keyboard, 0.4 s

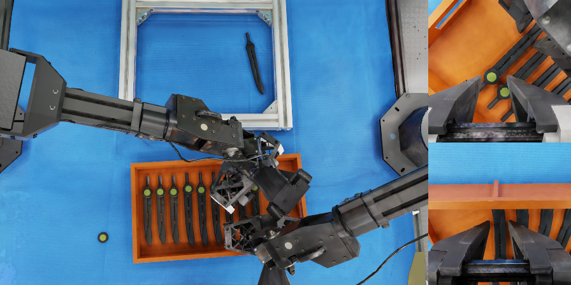R 123 770 -20, 1 99 11, -100 2 -6, 21. L 112 741 58, 30 91 -28, -65 -1 -76, 29. Camera 787, 4 98 19, 100 -4 0

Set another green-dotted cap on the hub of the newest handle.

R> a4 r6 L> r12 w23 i1 q10 j2 x1
